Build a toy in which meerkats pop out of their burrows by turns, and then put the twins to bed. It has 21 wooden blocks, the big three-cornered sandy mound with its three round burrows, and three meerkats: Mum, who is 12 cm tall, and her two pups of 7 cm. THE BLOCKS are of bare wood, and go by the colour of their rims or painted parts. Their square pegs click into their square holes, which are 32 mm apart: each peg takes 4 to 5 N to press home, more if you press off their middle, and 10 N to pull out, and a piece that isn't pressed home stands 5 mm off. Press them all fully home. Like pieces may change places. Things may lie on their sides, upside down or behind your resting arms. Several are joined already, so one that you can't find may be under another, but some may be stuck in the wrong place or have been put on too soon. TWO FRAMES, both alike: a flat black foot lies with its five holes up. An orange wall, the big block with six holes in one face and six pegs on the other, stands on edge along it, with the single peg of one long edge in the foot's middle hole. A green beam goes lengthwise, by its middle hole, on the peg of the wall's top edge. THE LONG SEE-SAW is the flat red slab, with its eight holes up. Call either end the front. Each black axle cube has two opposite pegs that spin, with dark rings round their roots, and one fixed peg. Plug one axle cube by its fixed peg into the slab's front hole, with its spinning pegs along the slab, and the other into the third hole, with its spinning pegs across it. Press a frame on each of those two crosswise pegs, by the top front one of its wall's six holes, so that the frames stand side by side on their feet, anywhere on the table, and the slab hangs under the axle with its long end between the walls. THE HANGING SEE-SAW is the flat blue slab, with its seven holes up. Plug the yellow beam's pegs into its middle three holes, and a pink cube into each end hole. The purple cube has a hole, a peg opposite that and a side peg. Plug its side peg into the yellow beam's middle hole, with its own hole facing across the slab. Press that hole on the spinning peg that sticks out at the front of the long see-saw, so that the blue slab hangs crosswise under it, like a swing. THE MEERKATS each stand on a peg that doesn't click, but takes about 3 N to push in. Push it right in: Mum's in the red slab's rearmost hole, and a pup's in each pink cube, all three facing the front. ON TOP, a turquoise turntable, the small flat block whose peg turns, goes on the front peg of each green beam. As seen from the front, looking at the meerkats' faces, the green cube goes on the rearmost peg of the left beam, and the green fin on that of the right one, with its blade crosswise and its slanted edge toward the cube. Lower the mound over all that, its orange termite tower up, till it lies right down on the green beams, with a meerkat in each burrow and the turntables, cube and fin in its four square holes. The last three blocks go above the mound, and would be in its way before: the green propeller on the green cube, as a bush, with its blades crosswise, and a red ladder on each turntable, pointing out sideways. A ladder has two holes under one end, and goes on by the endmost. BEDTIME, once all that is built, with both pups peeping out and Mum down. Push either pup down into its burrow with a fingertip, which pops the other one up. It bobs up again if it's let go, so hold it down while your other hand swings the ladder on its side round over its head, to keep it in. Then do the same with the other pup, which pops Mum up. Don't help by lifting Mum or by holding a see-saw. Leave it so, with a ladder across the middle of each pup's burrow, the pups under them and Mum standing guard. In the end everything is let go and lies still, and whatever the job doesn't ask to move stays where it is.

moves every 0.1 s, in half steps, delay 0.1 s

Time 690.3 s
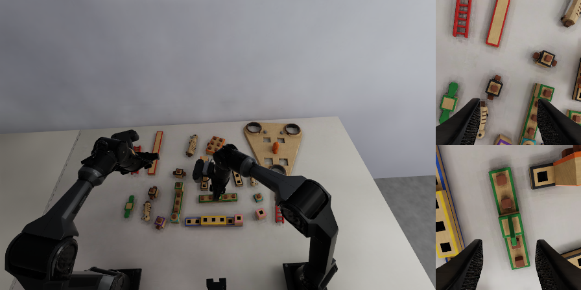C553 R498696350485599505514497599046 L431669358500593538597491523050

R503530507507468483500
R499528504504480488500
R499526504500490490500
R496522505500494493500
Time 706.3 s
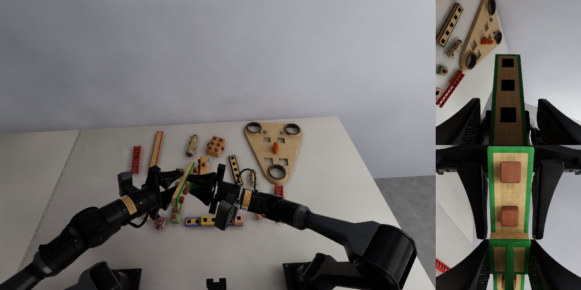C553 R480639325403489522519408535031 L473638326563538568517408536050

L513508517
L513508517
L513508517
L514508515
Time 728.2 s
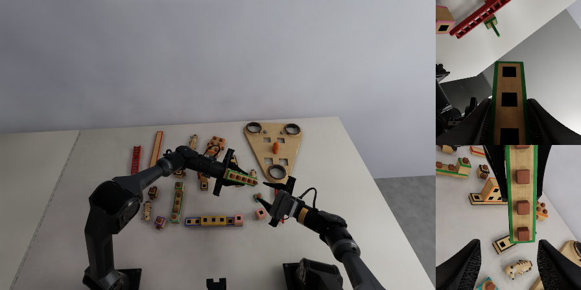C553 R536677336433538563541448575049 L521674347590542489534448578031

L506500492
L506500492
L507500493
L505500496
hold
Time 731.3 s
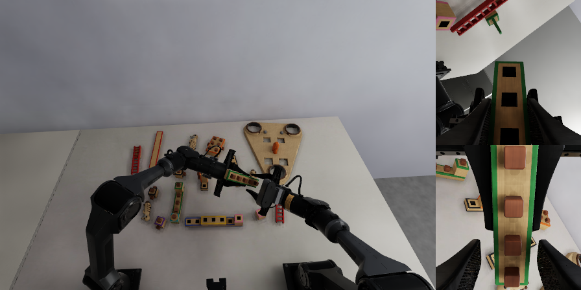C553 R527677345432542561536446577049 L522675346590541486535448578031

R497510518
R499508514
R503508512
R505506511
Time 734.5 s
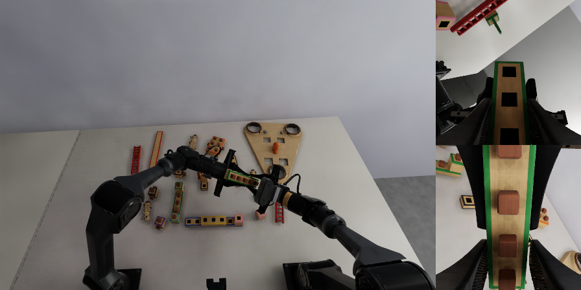C553 R527679347433542561536446576033 L522674346590541487535448578031

R502506504498502499470
R502506504498502499470
R503506502498502499470
R503506502
R502506504
R503508502
R505506504
R502506504
R502506504
R503506502
R505506504
R504506505
R502506504
R503506502
R505506504
R505506504
R502506504 L501500498500500500516
R502506504 L500500500500500500516
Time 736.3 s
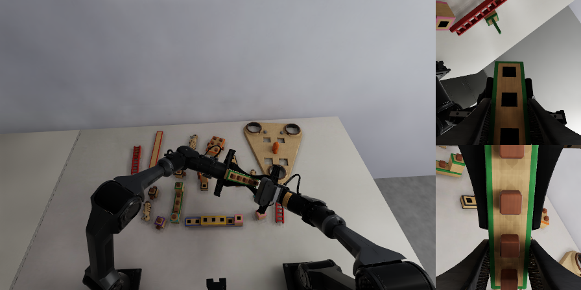C553 R527679347433542561536446576031 L522674346590541487535448578032

R502506504 L500500500500500500513
R503506502
R503506502
R503506502
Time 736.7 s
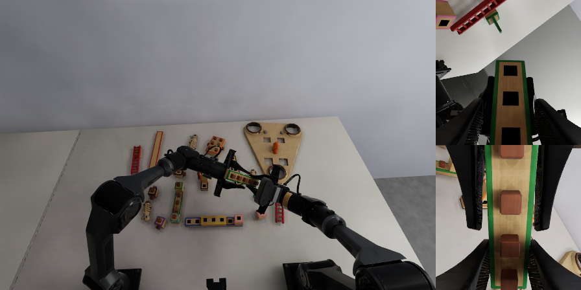C553 R527679347433542562536446576031 L522674346590541486535448578046

R503506502
R505508504
R503506502
R503506502
R503506502
R503508502
R503508502
R503506502
R503508502
R503508502
R503508502
R503508502
R503508502
R503506502
R502506501
R502506501
R503506502
R502506501
R502506501
R502506501
R502506501
R502506501 L490496500
R502504501 L480490503502498501500
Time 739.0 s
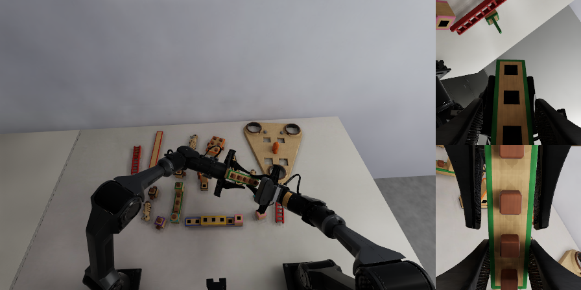C553 R528679348434542562536446576031 L522674346590541486535448578046

R502504501 L465484504
R502504501 L451478507503496502500
R502504501 L446470510506494502500
R502504501 L450466511508494503500
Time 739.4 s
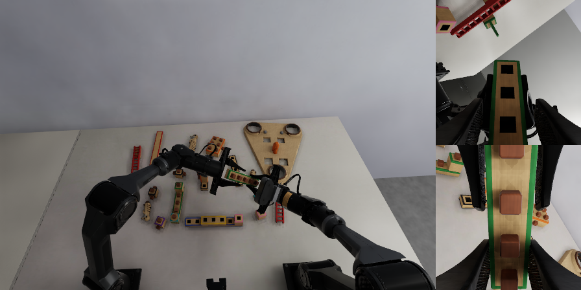C553 R528679348434542562536446576031 L518673349590542490533448579046

R502504501 L456458523510494503500
L458452534514492505500
L456442540516490504500
L455430542519488504500
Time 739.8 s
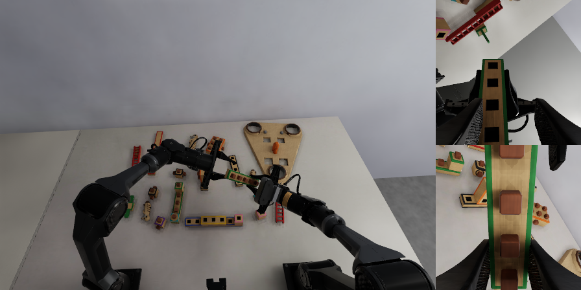C553 R528680348434543562536446576031 L512668353590543496530445578046

L458430538519488504500
R512502511500506497490 L452430515515490503500
R524504522498512496490 L447430494509492504500
R529504528498516496490 L448434483506496505500
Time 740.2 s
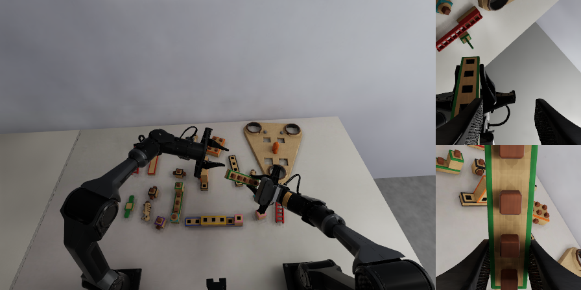C553 R528680348435544562537446576031 L504656359589545507525439575046

R547504544499524494490 L452448471
R562504554499532494490 L457458464
R560502550499530494490 L466468465500502503500
R565504549497532493490 L479484475
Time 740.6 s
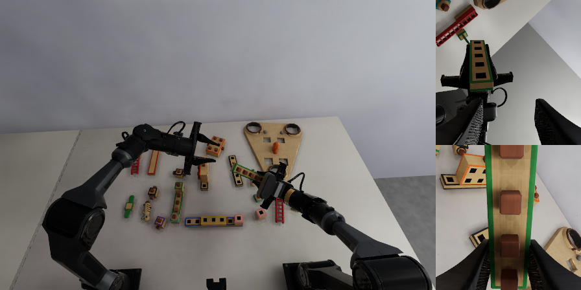C553 R535682354445547569544446572031 L497647356589545510524437574046

R571506549496534492490 L488494482
R566508542496532492490 L494500488
R572510537495534494490 L494502491
R579512534493534493490 L494500491
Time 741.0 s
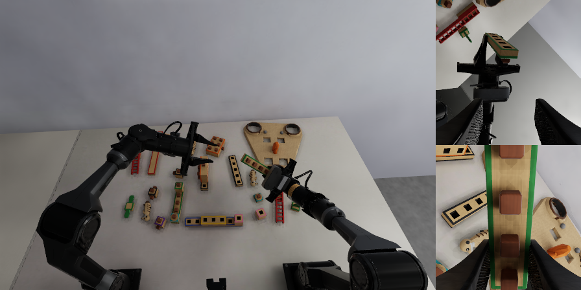C553 R546685360460552576554446565031 L495646355588546510524438575046

R569510530493530493490 L494500491
R573512525490532493490 L494500491
R578514522489534495490 L494500491
R569512517491530496490 L494500491
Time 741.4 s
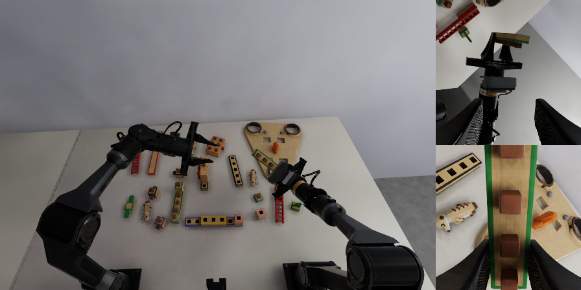C553 R557688364476558578562447558031 L495646355588546510524438575046

R572516513489530495490 L496500492
R577518509486532495490 L496500495
R564514507488528496490
R567518499485530497490
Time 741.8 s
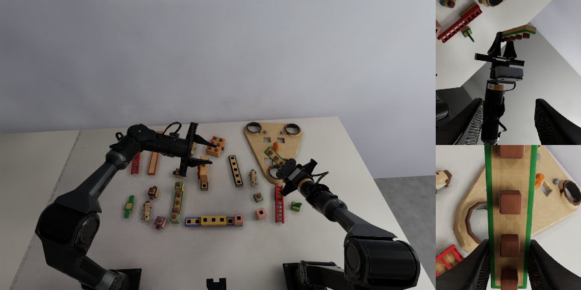C553 R569692365492565576569449551031 L495646354588546509525438574046

R573522494482534497490
R559518493486528499490
R561520487483530500490
R566524481479534502490
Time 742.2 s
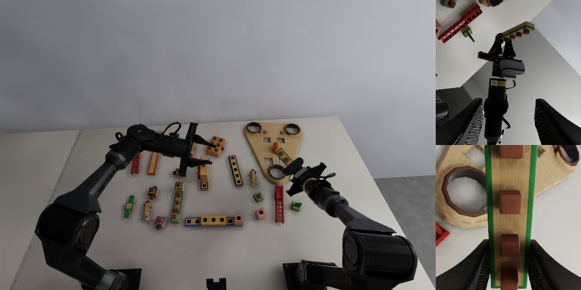C553 R578696363505572569576452544031 L495646354588546509525438574046

R551516487484524501490
R548522478480526503490
R551526470478528504490
R554532460471534506490
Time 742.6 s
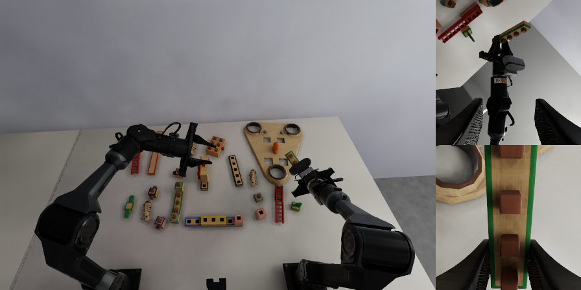C553 R586700359514580558583458537031 L495646354588546509525438574046

R552534451468534507490
R542532449466532510490
R534532446466532513490
R524528443466530517490
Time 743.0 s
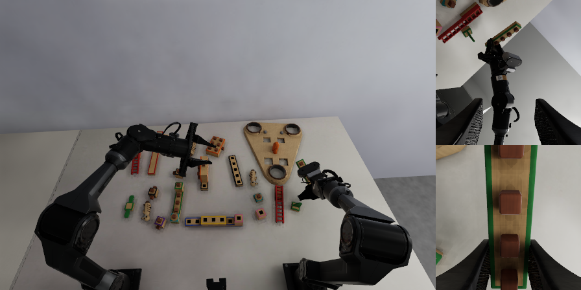C553 R594706350519590539591469528031 L495646354588546509525438574046

R515528442466530520490
R502524442468528524490
R494520444470526525490
R486520448470522528490
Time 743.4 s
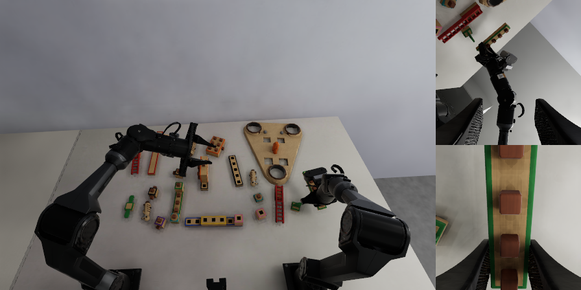C553 R595711340513598517597484517031 L495646354588546509525438574046

R481522454473520527490
R485514470482514519490
R492518484490508510490
R498522496496504505490
